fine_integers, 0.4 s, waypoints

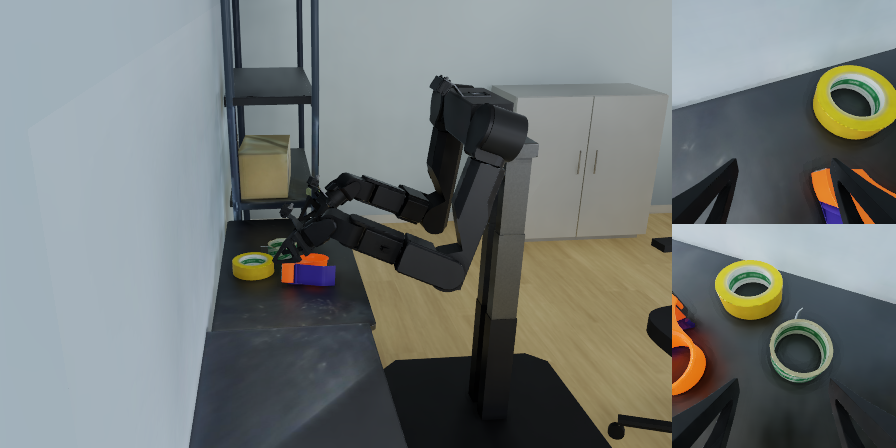R 451 -131 104, 77 24 -60, 33 -94 6, 70. L 538 125 105, 76 -23 -60, -31 -95 -3, 71. Camera 574 1780 796, -10 -93 -34, -99 11 0
45142,-13070,10426,-26723,-4996,-13608,7026,53843,12456,10550,26757,-4542,13443,7055

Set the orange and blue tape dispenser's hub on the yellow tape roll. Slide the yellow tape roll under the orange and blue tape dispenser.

46409,-6649,10257,-26587,-8278,-10561,5407,60487,5981,9444,26992,-7020,10430,5518
